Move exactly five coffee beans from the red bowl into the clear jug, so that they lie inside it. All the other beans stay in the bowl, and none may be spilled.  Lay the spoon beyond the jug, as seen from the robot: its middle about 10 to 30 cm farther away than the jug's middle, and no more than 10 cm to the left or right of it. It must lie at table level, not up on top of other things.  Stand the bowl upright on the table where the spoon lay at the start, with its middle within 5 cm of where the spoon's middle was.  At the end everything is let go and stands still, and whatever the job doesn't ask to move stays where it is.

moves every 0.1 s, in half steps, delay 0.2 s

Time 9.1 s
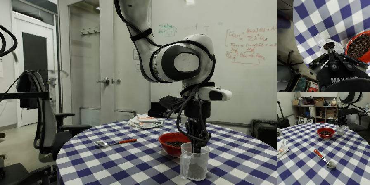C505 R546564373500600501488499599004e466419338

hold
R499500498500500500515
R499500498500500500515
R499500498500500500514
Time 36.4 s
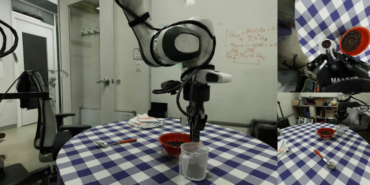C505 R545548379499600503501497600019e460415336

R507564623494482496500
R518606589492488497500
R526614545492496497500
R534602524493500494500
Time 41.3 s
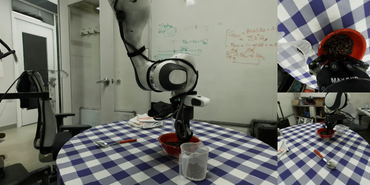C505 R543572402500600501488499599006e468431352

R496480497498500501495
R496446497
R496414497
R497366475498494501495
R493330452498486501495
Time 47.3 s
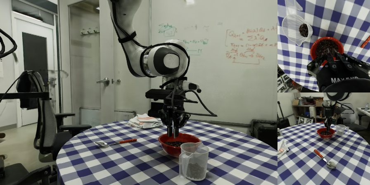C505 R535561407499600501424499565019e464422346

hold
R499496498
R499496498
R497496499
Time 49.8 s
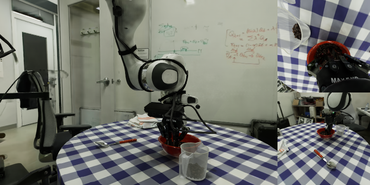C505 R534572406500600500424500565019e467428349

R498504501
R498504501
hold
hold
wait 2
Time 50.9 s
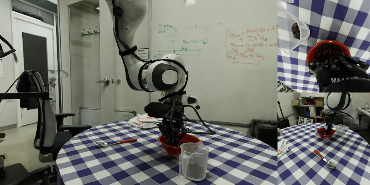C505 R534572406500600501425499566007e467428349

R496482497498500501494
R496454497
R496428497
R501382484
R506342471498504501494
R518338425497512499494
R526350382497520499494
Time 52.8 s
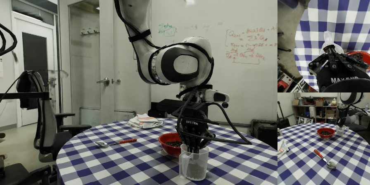C505 R543566373499600499441500580007e467419337

R512478501
R508478498
R503482496
R498488496
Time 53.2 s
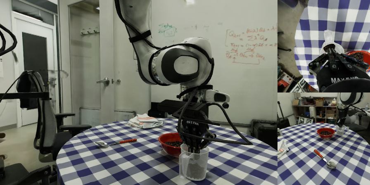C505 R544565373500600500441500580007e467420337

R496494495
R491498495
R491502495
R493502494
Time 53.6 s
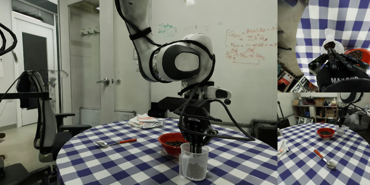C505 R545563374501600501441500580007e467419336

R496500497
hold
hold
hold
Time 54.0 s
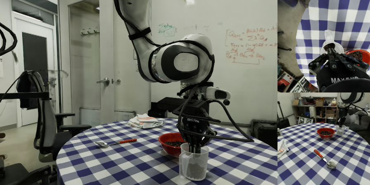C505 R544564373500600501441500580007e466419336

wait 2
R499500498498500501514
R499500498498500501512
R499498498498500501512
hold
R499482503
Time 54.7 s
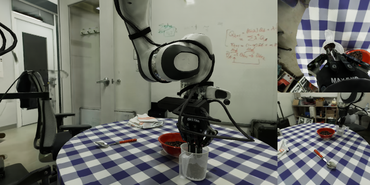C505 R544564373500600501441500581019e466418336

R501468502
R501426506
R501392511
R467396547500504500500
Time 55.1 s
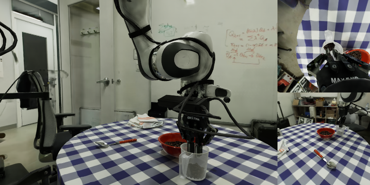C505 R544560373499600501441499580019e464416335

R430412582499510498500
R396450611499512498509
R375482624497514499509
R369500626497516499512
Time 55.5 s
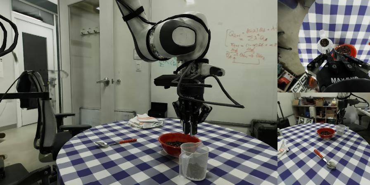C505 R538545383499600502442498582020e456411332

R372506623497516499500
R379504622498518496508
R383502622498518496500
R385502626498518496514
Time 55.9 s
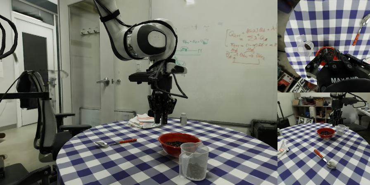C505 R517545403498600501447498585033e449409336

R386502627500518496510
R393510628500516496509
R398520630498516496500
R424556609499514498500
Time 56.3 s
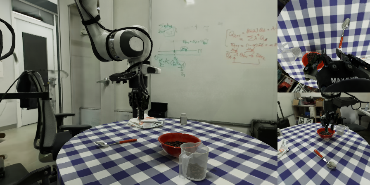C505 R496544421499600501453498588047e444410341

R446590587497512499500
R480600556497510499500
R504596540500508496500
R513568532502506495500
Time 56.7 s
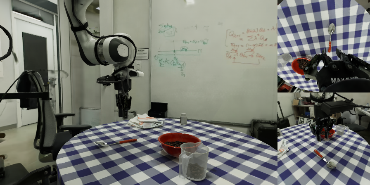C505 R483551432498600500457500590047e442413348

R514540529503504496500
R513520527503504496500
R512510525505504496500
R510510522503504496500
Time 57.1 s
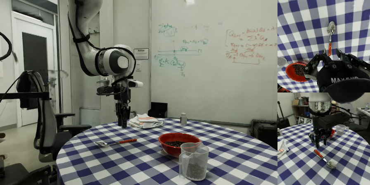C505 R484559433498600499458500591047e444417353

R509512518
R508512516
R504512514
R502508508
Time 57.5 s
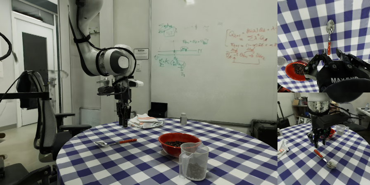C505 R485559435499600500459500591047e445418354

R498504505
hold
R498496501
R499496498
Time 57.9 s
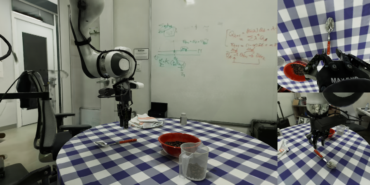C505 R485560436500600500460500592047e445419355

R498496496
R498498496
R498498496
R498498496
R498498496
R498498496
R492508493
R485518487
R482548486
R481574487502498499500
R487582491
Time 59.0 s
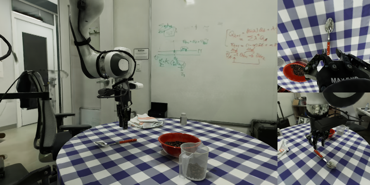C505 R484562436499600500459500591047e445420356

R493582494
R497566499
R502552504
R503532507
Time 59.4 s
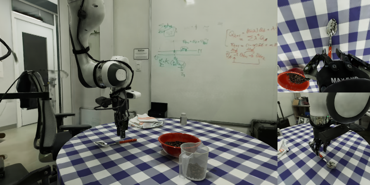C505 R482572434500600500459500591047e447423360

R504518509
R504508509
R504506509
R504506509
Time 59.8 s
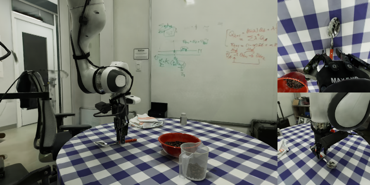C505 R482576433500600500459500591047e447426362

R503506507
R503506507
R503506505
R502506504
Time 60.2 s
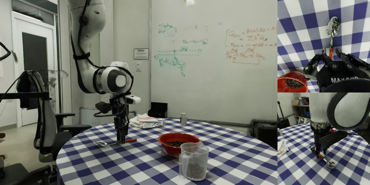C505 R482576434500600501459499591047e448426362

hold
hold
hold
hold
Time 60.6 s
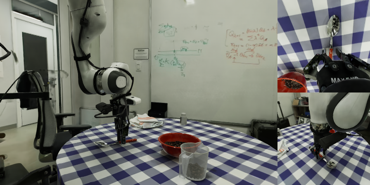C505 R482577435500600501459499591047e448427362

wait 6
R499498498500500500460
R499496498500500500460
R499496498500500500460
R499496498500500500467
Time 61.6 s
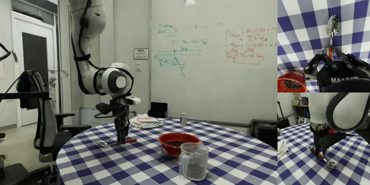C505 R482577435500600501459499591034e448427363

R499496498500500500477
R499496498500500500486
R499496498500500500486
R499496498500500500486
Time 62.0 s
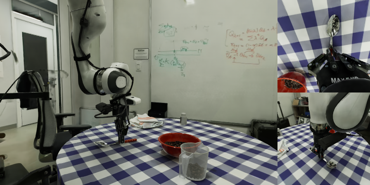C505 R482577435500600501459500591015e448426362

R499480498
R499464498
R498424496
R496390491
R507354481
R520332473495496503490
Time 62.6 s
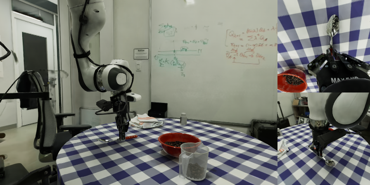C505 R483570437501600502459498591015e446423359

R568362457495488503490
R611400445495482503490
R647452437495476504490
R668488438495474504490
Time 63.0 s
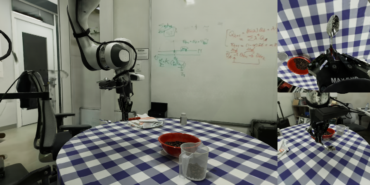C505 R491547435502600502455499589015e444415349

R676506445495472504490
R676514456495472504490
R675516463495472504490
R675518468497472504490
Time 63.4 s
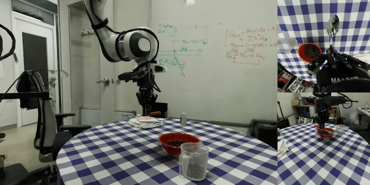C505 R517543424502600502444500583015e451415345

R678518469497472504490
R680518468498472505490
R682518469496472506490
R684518468498470505490
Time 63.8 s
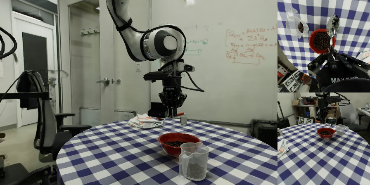C505 R543543417502600501434501575015e462422346

R683528471498472505490
R679540472498472505490
R648580481499478507490
R621618489501482506490
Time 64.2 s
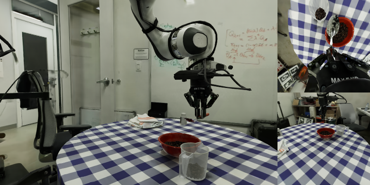C505 R568543409502600500424502565015e474433347

R577648499501488506490
R545660505503494505490
R527640509
R522614509
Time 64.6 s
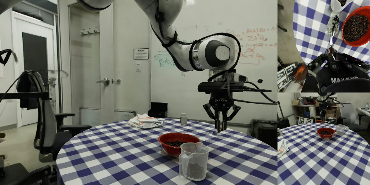C505 R581560407500600499420501559015e484449349

R521580508
R521558503
R521536501
R518524500
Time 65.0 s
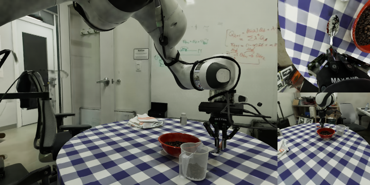C505 R581573408500600498419501559015e487459351

R517518499
R514516498
R514518496
R511516495
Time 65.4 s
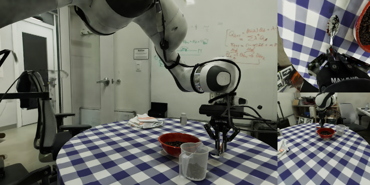C505 R582574409500600499419501559015e488461351

R507514497
R504506500
hold
R497498504
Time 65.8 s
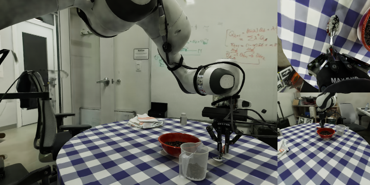C505 R584577407499600501420499559015e489463350

R496496502
hold
R498498496
R498498496
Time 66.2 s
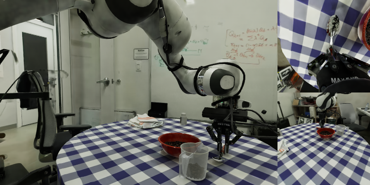C505 R584577408499600501419499559015e489464350

R498498496
R498498496
R498498496
R498498496
R498498496497500499526
R498498496497500499526
R498496496497500499526
R496496497497500499516
R496484497498500501507
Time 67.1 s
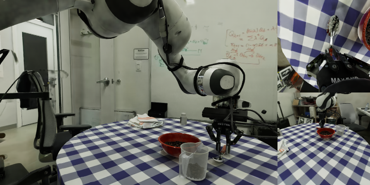C505 R584577408500600501419499559034e489464350

R496470497
R496438495
R493408494
R466382479505500515500
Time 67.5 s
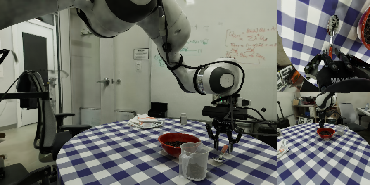C505 R585573409501600501419500559041e489461350

R439368465513500527500
R404396446525498543500
R379428431535498554500
R370472431538498557500
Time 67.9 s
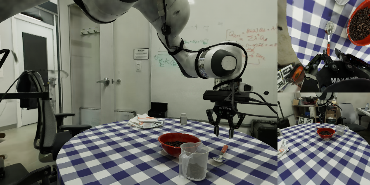C505 R581557407494600506420491559041e487451345

R372502437538498553500
R398520462528496540500
R424526485519496526500
R453512503511496515500
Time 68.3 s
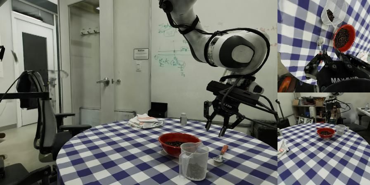C505 R565555396469592523426461556041e488442335

R471498514508496507500
R486488513506498504500
R494486510506498504500
R496486506505500502500
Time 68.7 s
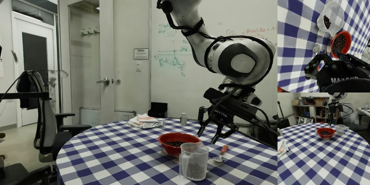C505 R560559396464590525428456554041e489441333

R496488506505500502500
R497488504
R498492501
R497496499
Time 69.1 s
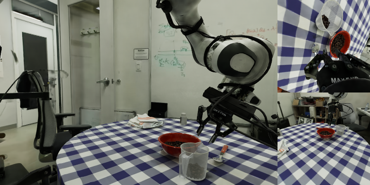C505 R560557396464589526428455553041e488440332

hold
hold
hold
hold
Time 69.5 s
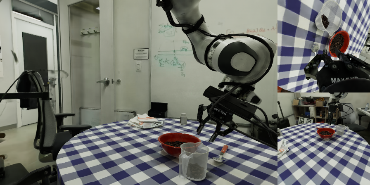C505 R559557396463589527428454553041e488440332

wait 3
R496514506
R492528511
R484546517
R482562522
R487568524
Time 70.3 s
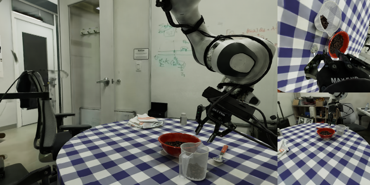C505 R557558397462588527429453552041e489441332

R491568524
R500552520
R508534516
R512522512
